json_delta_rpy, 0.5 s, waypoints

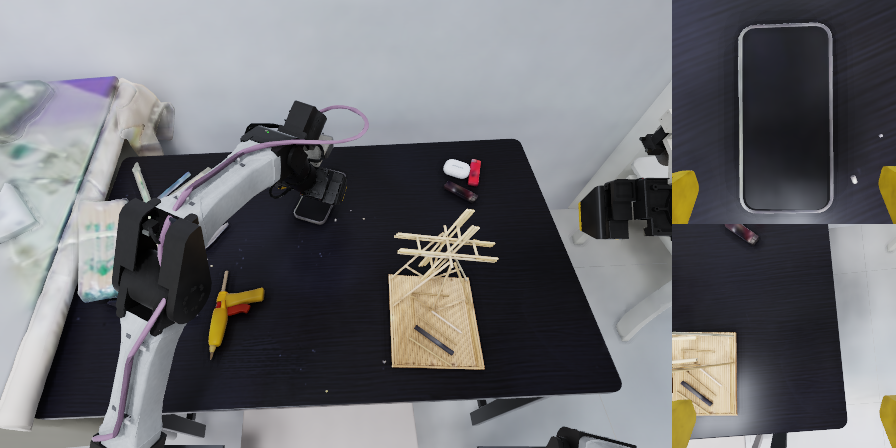R 269 -356 309, 47 1 -88, -2 -100 -2, 94. L 516 71 76, 42 -15 -89, -34 -94 0, 94. Camera 1 -2 712, 55 3 -83, 1 -100 -3

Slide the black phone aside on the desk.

{"left": {"position": {"x": 29.1, "y": -12.0, "z": -59.9}, "rotation": {"roll": 0.3, "pitch": -0.2, "yaw": -1.4}}}
